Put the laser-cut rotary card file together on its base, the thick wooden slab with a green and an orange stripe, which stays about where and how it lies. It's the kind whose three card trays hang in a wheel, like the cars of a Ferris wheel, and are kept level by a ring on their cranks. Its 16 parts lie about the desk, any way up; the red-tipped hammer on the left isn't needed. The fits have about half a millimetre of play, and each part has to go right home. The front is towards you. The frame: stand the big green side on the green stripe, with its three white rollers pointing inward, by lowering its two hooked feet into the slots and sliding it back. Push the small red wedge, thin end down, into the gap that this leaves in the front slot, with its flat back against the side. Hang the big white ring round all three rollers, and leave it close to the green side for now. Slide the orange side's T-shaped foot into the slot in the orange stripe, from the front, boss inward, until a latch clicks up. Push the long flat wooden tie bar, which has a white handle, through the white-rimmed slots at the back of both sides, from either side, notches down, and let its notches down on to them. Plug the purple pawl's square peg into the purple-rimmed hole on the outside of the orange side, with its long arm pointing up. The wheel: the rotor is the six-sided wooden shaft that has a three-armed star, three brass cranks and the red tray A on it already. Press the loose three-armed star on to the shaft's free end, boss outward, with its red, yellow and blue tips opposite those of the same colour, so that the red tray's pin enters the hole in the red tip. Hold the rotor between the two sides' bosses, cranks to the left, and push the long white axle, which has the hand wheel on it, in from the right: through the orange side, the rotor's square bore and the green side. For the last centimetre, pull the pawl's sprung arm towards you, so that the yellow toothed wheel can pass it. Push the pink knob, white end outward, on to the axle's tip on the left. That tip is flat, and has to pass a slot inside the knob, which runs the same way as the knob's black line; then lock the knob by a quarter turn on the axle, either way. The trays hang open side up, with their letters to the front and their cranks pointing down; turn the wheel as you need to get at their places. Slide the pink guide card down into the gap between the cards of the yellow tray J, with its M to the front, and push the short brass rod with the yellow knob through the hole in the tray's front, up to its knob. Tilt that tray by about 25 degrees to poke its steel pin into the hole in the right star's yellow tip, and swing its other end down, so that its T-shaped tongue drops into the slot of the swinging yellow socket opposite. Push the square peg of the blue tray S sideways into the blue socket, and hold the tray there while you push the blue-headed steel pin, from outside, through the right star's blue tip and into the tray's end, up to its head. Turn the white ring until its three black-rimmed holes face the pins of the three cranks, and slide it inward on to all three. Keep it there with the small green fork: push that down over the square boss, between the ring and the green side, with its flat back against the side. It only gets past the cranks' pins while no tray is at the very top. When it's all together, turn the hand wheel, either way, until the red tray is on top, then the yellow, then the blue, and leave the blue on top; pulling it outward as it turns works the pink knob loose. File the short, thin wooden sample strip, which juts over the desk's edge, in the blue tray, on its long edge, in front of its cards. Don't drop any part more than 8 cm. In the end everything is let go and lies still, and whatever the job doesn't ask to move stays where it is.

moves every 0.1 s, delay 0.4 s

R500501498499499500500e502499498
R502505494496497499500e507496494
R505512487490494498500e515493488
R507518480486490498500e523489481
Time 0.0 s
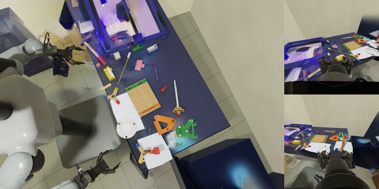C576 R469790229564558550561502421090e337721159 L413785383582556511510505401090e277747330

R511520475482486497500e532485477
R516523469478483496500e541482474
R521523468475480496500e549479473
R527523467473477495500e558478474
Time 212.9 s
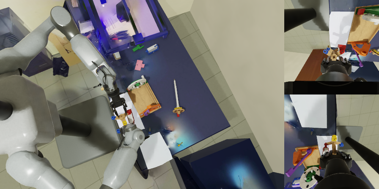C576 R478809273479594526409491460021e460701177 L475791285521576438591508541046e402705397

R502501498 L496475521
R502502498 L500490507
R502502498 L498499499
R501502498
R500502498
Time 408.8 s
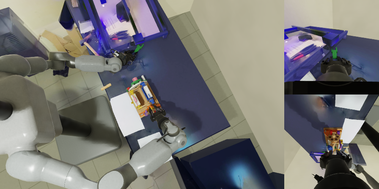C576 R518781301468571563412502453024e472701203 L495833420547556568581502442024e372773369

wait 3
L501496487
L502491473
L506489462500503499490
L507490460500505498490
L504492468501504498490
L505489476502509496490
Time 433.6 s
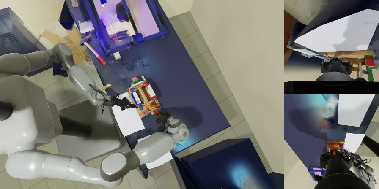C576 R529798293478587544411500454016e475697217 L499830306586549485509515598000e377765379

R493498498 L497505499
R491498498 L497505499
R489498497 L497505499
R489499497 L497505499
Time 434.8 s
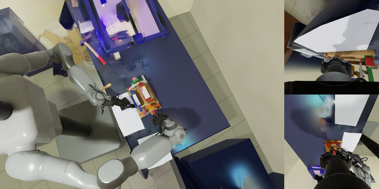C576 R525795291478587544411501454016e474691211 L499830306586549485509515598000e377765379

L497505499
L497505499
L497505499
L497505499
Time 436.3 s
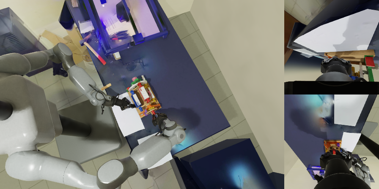C576 R524795290477587544411500454016e474691211 L499830306586549485509515598000e377765379

R494504496 L497505499
R496504497 L497505499
R497504498 L497505499
R497505498 L497505499
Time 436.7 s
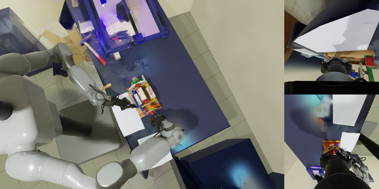C576 R521796289477587544411500454016e473690209 L499830306586549485509515598000e377765379

R497506497 L497505499
R498505498 L497505499
R500503499 L497505499
L497505499
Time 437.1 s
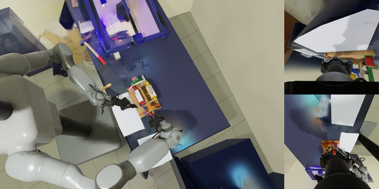C576 R519797288477587544411500454016e473690207 L499830306586549485509515598000e377765379

R502498501 L497505499
R502498501 L497505499
R502498501 L497505499
R502498501 L497505499
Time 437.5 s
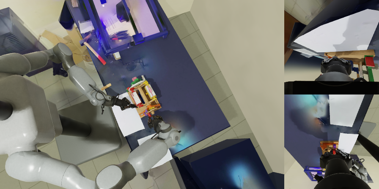C576 R518799287476587543412499453016e473690206 L499830306586549485509515598000e377765379

R502499501 L497505499
R502499501 L497505499
R502499501 L497505499
R502499501 L497505499
L497505499
L497505499
L497505499
L497505499
R499503500 L497505499
R497507499 L497505499
R496511499 L497505499
R497514498 L497505499
R498512498 L497505499
R499509500 L497505499
R500506501 L497505499
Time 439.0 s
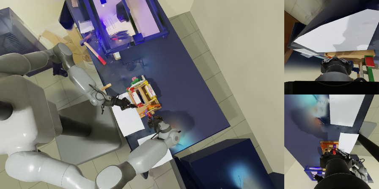C576 R518799287477587544411500454016e472691206 L499830306586549485509515598000e377765379

R500507501 L497505499
R501508501 L497505499
R501507501 L497505499
R501507502 L497505499
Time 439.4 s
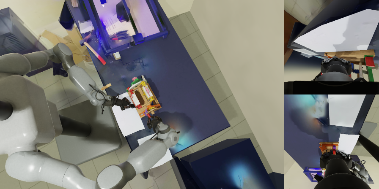C576 R517803287477587544411500454016e473692206 L499830306586549485509515598000e377765379

R500504502 L497505499
R499502502 L497505499
L497505499
R498500501 L497505499
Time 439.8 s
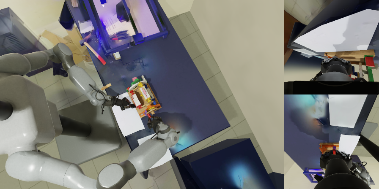C576 R518806287477587544411500454016e473694207 L499830306586549485509515598000e377765379

R498500501 L497505499
R498500501 L497505499
R498500501 L497505499
L497505499
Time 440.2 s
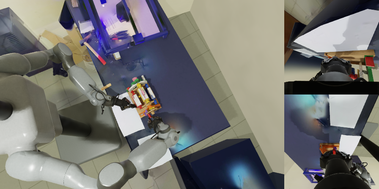C576 R518807287477587544411500454016e473695208 L499830306586549485509515598000e377765379

L497505499
L497505499
L497505499
L497505499
L497505499
L497505499
L497505499
L497505499
L497505499
L497505499
R503504501 L497505499
R506508503 L497505499
R510510505 L497505499
R511509505 L497505499
R512506506 L497505499
R513504506 L497505499
R514502507 L497505499
R514499507 L497505499
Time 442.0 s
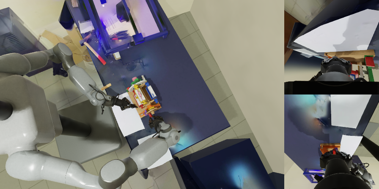C576 R520810289477587544411500454016e474698212 L499830306586549485509515598000e377765379

R512497506 L497505499
R512495506 L497505499
R510495505 L497505499
R505497503 L497505499
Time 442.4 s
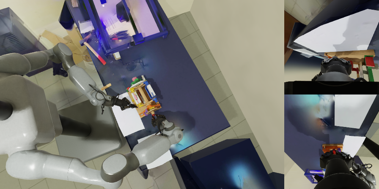C576 R524811290476587544412499453016e475701216 L499830306586549485509515598000e377765379

R506495503 L497505499
R508491504 L497505499
R508491504 L497505499
R506493504 L497505499
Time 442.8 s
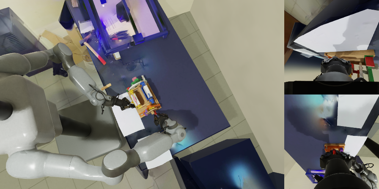C576 R527809292477587544411500454016e475702220 L499830306586549485509515598000e377765379

R503496502 L497505499
L497505499
L497505499
L497505499
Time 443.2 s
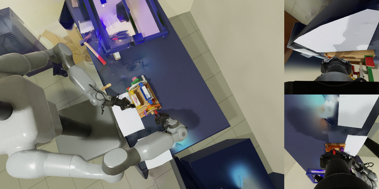C576 R529808293477587544411499454016e475703222 L499830306586549485509515598000e377765379

L497505499
L497505499
L497505499
L497505499
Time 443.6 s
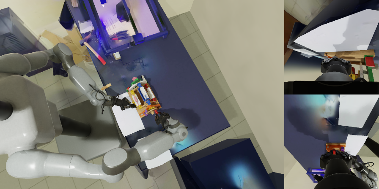C576 R529807293477587544411500454016e476702222 L499830306586549485509515598000e377765379

L497505499
L497505499
L497505499
L497505499
R500500500500500500518 L497505499
R500500500500500500518 L497505499
R500500500500500500516 L497505499
R500500500500500500505 L497505499
L497505499
L497505499
R503490495 L496497499
R505480490 L496489499
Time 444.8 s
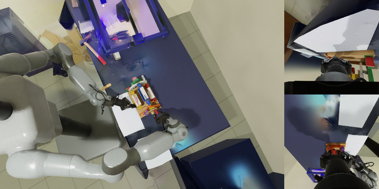C576 R529807293477587544411500454033e476702222 L499830306586549485509515598000e377765379

R509474487 L486481502500501500520
R509474486 L478474504500500499520
R506484491 L479480503500500499517
R503494497 L485486497
L491490501
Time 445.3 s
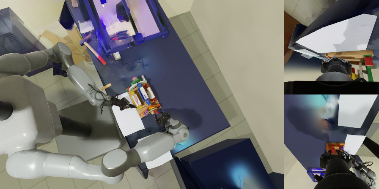C576 R530802291476587544412499453033e475700220 L496828306585551485509515598002e376764380

L493490502
L495492500
L496493500
L496493501
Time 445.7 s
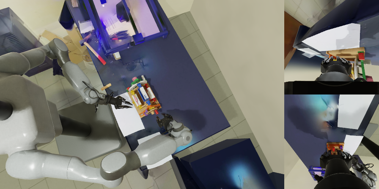C576 R532797288477587544411500454033e475697218 L489822308585551485509515599020e371761385

L496493501
Re500496504 L496494500
Re500496504 L497495500
L499496501
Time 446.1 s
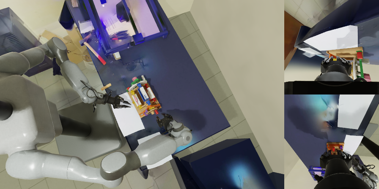C576 R532797288477587544411500454033e475697218 L487821308585551484509515598020e369761386

L501496501
L501496501
L501496500
L502497500
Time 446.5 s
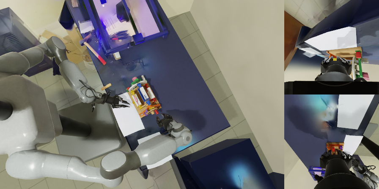C576 R532797288477587544411500454033e475697219 L485820308585551484509515598020e368760387

L502498501
L501498501
hold
hold
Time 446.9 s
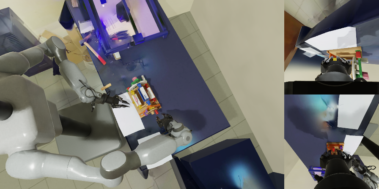C576 R532797288477587544411500454033e475696219 L485820308585550484509515598020e368760387

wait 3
L489498507492501501500
L479495515485502502500
L472496523483501504500
L472494518482501503500
L473494518482501503500
L472496519483502503500
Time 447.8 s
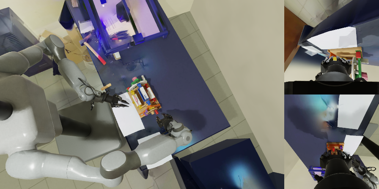C576 R532797288477587544411500454033e475696219 L481818312584549478511525596020e363756391

L473494520483502503500
L472496520483501504500
L473495520483501503500e470480507
L473496520483501503500e472482505
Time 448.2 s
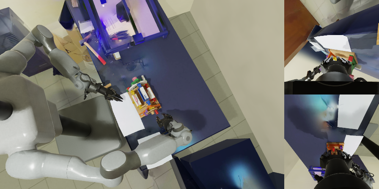C576 R532797288477587544411500454033e475696219 L470815319581545463512550586020e349747400

L472499522483501504500
L472498522483501504500
L473501523483501504500
L473502522483501503500
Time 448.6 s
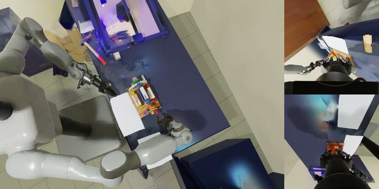C576 R532797288477587544411500454033e475696219 L461812325579538451511569572020e339738404

L472508523483501504500
L472513522483501504500
L473522522485501504500
L474528520486501504500
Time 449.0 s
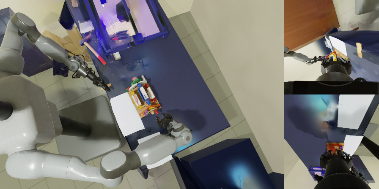C576 R532797288477587544411500454033e475696219 L450809333576526441510586551020e332732406

L482523514490501503500
L484526512491501503500
L484528512489501503500
L482534513490500504500e503528486
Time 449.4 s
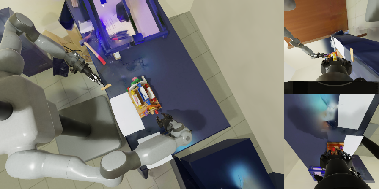C576 R532797288477587544411500454033e475696219 L440813341574513434508596528020e330732405

L488524510495499503500e500519489
L492519508496500502500
L492515506495501501500
L492517506495500501500
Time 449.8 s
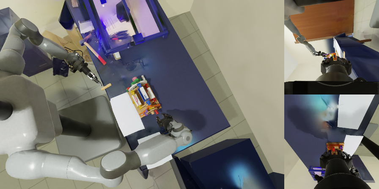C576 R532797288477587544411500454033e475696219 L433822345572505431505599513020e332740402

L493515506496500501500
L493514503497500502500
L494511502498500501500
L495508501498500501500
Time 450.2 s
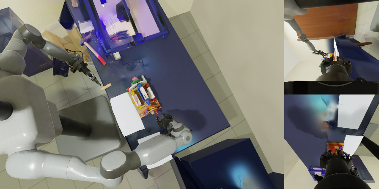C576 R532797288477587544411500454033e475696219 L430828348572501430504600505020e333746398

L495508501498500501500
L495507501498500501500
L495508500498501501500
L496507500498501501500e498510492
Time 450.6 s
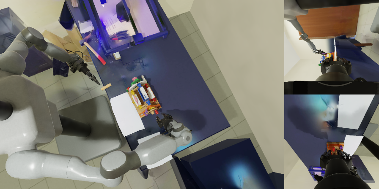C576 R532797288477587544411500454033e475696219 L428832350572499430503600501020e335750396

L498505500e496507494
L499502501
L499502499
L499502499
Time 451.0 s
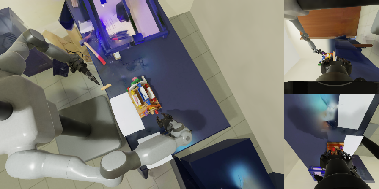C576 R532797288477587544411500454033e475696219 L426834351571497430502600499020e336753395

hold
hold
hold
L505499494
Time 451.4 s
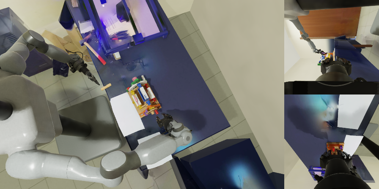C576 R532797288477587544411500454033e475696219 L426835351571497430502600498020e335754393

L510499489
L512497488
L511497491
L508497495499499499500
L507498496
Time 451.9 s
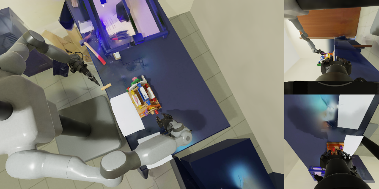C576 R532797288477587544411500454033e475696219 L427836350571498430501600498020e335754393

L506499496
L506499496
L507498496
L507498496
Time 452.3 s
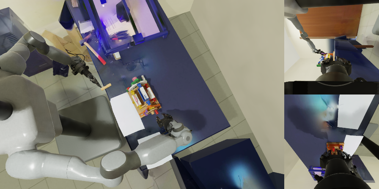C576 R532797288477587544411500454033e475696219 L430835346571497430502600497020e336755392

L507498497e497503497
L505498498e496503497
L502499499500500500480
L500500499500500501480
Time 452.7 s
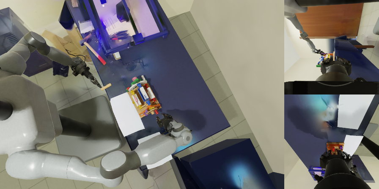C576 R532797288477587544411500454033e475696219 L432835344571497430502600497020e336756392

L501500500500500500489
hold
hold
hold
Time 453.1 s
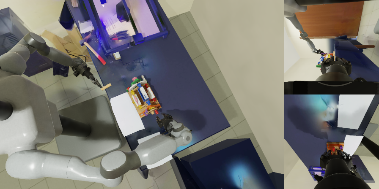C576 R532797288477587544411500454033e475696219 L433835343571497430502600497007e336757391

hold
hold
hold
hold
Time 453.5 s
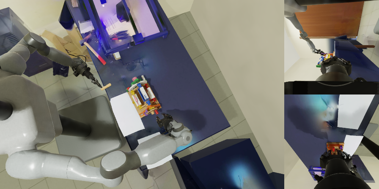C576 R532797288477587544411500454033e475696219 L433835344571496430502600497001e335755392

hold
L500483500
L501467500
L504450499504502498500
L507443494507504497500
L514451493511507496500
L519464491514509495500
L521475492516509494500
L520481493516509494500
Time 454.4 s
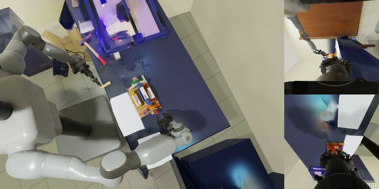C576 R532797288477587544411500454033e475696219 L434822344570500429502600502001e331747397

L520485494516509494500e504495503
L520487494516508494500e505497502
L521488495516508494500
L520489493516509495500
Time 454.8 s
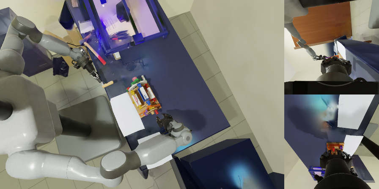C576 R532797288477587544411500454033e475696219 L441810341562512422510597522001e331736403

L522489494517508494500
L521489493516509494500
L520489492516509495500
L522489494516508494500
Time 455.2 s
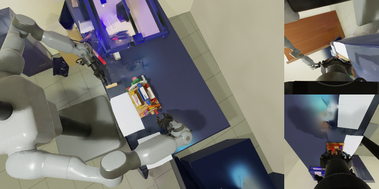C576 R532797288477587544411500454033e475696219 L449806339553527419520588543001e334735405

L521489493516509494500
L520491493516509495500
L520490493516509495500
L520491492516509495500
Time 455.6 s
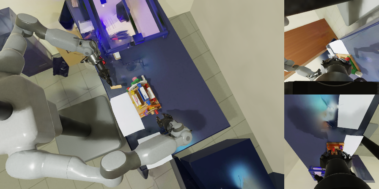C576 R532797288477587544411500454033e475696219 L458803336545545423534571561002e341735406

L521490492516509494500
L520490492516509494500e530490503
L520490493517509495500e532485504
L519491494517509495500
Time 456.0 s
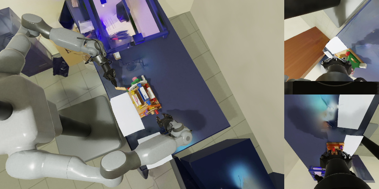C576 R532797288477587544411500454033e475696219 L466800334539560430547552571002e350735406

L519490492516509495500
L519490493516509496500
L520488493517509495500e538470501
L520488495517509495500e540458502
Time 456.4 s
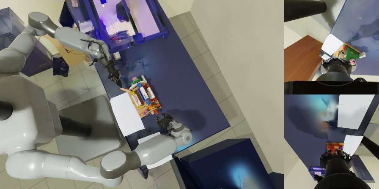C576 R532797288477587544411500454033e475696219 L473797332536572440558533574002e361732407

L518489495517509495500
L520489495517509495500
L519488495518509495500e540449490
L519487497518509495500e539446486
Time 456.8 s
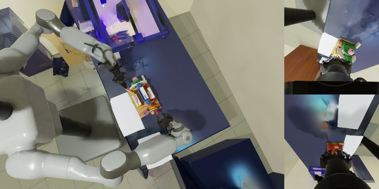C576 R532797288477587544411500454033e475696219 L482793330535582454569511572002e375725406

L519486498518509495500
L520487498517509496500
L521487497517509496500
L521486498517508495500e530451469
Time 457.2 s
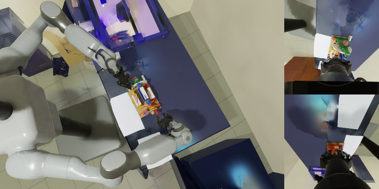C576 R532797288477587544411500454033e475696219 L491787327537589473579486560002e393704402

L512492501511504497500e516469480
L504497503504501499500
L499503505
L499502502
